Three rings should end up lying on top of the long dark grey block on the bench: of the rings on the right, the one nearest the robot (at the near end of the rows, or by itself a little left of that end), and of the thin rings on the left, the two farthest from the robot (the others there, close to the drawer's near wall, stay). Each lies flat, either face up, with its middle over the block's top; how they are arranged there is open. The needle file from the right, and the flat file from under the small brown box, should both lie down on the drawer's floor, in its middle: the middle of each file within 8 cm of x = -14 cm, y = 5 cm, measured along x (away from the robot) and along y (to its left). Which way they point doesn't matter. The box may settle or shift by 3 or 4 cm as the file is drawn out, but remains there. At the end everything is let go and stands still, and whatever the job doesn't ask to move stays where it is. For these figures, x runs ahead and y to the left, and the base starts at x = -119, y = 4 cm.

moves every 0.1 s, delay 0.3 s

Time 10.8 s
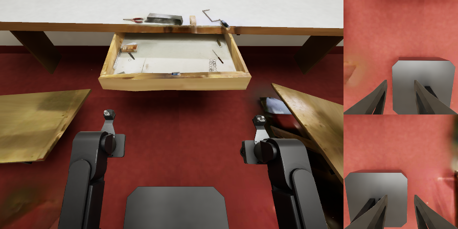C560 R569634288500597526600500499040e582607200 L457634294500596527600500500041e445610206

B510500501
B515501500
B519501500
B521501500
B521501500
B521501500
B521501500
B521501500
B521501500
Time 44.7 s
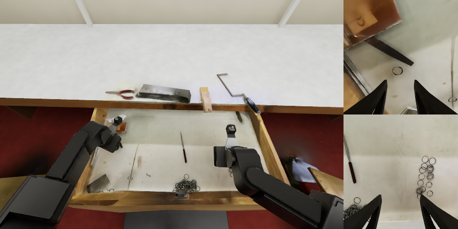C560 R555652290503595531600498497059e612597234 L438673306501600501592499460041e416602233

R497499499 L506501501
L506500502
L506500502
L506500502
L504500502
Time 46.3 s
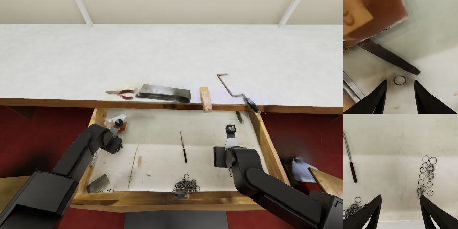C560 R554652290502595530600499497059e611597234 L438679306501600500592499460041e417602236

hold
L501501499500500500471
L501501499500500500471
L502501497500500500483
L502501497500500500493
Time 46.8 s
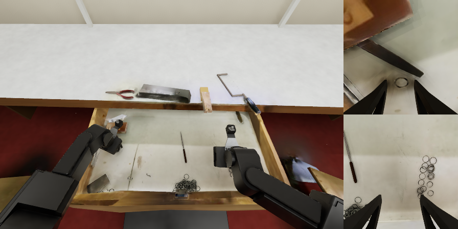C560 R554652290502595530600499497059e611597234 L437680307500600500592500460029e417602236

L502501497500500500493
L502500498500500500493
L502500499
L502500498
L502500498
L502500498
L502500499
L502500499
L502500498
L502500498
L502500498
L502500498
L502500499
L502500499
L502500498
L502488498
L503475500
L509457507503499498490
L509447512505499498490
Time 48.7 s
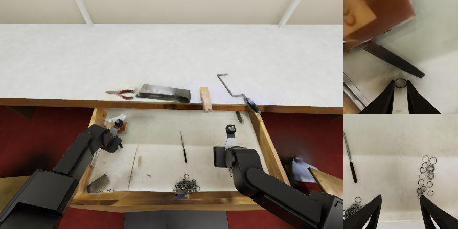C560 R554652290502595530600499497059e611597234 L437680307500600500592500460019e417602236

L513439519507499498504
L517437523507498499500
L524440530509498498500e498496517
L533442538511498496490e502496528
L536444542511500498490
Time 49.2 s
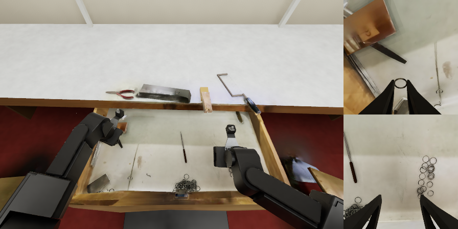C560 R554652290502595530600499497059e611597234 L443661309501600500592499461019e417602236

L538450541510499497504
L541458540509501499500e498482552
L537462542509500500500e508485548
L541472543508499499490
L548482542505499498490
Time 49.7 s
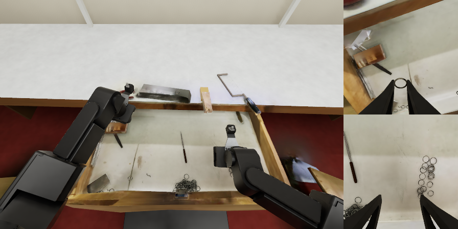C560 R554652290502595530600499497059e611597234 L462638325507599513594498466019e420599250

L552494540503500498504e537490545
L545498542503499499500e534485544
L534502537
L529505531501498500490
L520511521
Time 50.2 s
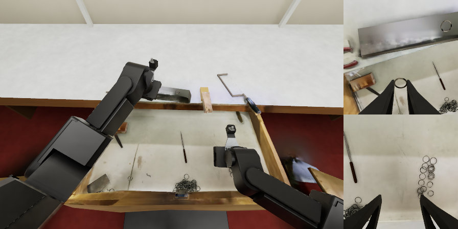C560 R554652290502595530600499497059e611597234 L486629345510597524594499466019e433595271

L509514515500498501504
L498518511e503492510
L494519509e499492508
L493510506499500502490
L491502504
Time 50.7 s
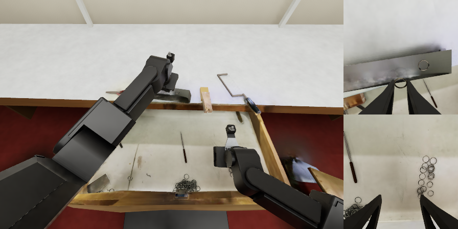C560 R554652290502595530600499497059e611597234 L499633356511596527594499467019e445592282

L494496504500499500504
L494496503
L494496503
L494496503501499500490
L496496504
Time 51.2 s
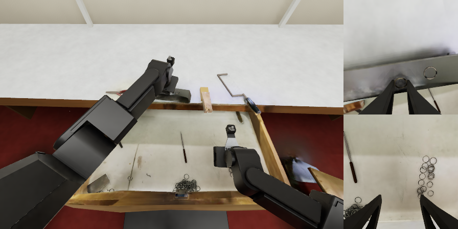C560 R554652290502595530600499497059e611597234 L499638357509596526595500467019e446590284

L496497503501499500504
L496497502
L497498501
L499498501500500500490
L501498500
